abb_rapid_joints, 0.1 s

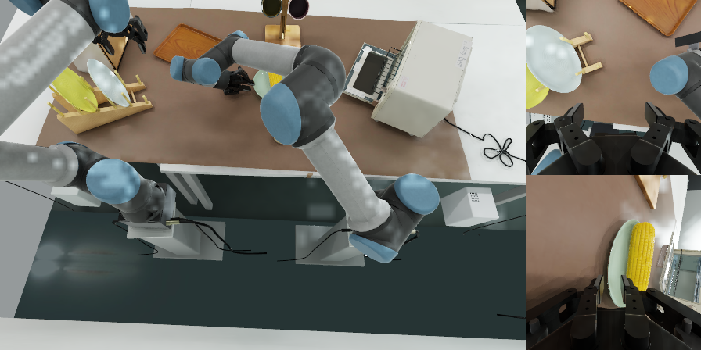R joints -131 -35 60 -80 -136 45, 482 79 42, 28 -78 -57, 19 -54 82, 24. L joints -202 -112 112 -90 -90 -30, 359 407 312, 0 0 -100, 14 -99 0, 80. Camera -242 6 897, 37 0 -93, 4 -100 2
T_ROB_R: MoveAbsJ [-130.8,-34.5,60.2,-80.1,-136.0,45.0], vmax, fine, tool0;
T_ROB_R: g_MoveTo 24.0;
T_ROB_L: MoveAbsJ [-202.4,-112.0,112.4,-90.5,-89.9,-30.3], vmax, fine, tool0;
T_ROB_L: g_MoveTo 79.7;

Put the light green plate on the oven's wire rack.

T_ROB_R: MoveAbsJ [-131.4,-34.7,61.7,-81.8,-136.4,44.3], vmax, fine, tool0;
T_ROB_R: g_MoveTo 24.3;
T_ROB_L: g_MoveTo 79.5;
